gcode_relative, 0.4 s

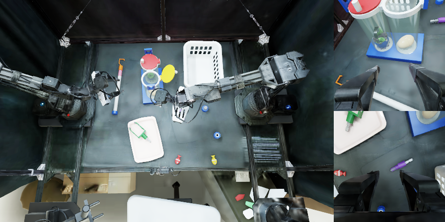R -60 -58 162, 4 17 -98, 97 -24 -1, 36. L 67 208 167, 39 -78 -49, -92 -34 -20, 46. Camera -320 -10 1021, 29 0 -96, -1 -100 0

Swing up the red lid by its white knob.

T1 G91 G1 X20.6 Y25.8 Z30.8 A1.6 B0.6 C1.4 S36.1
T2 G91 G1 X-6.9 Y4.0 Z-7.8 A5.8 B-4.8 C-3.1 S45.8
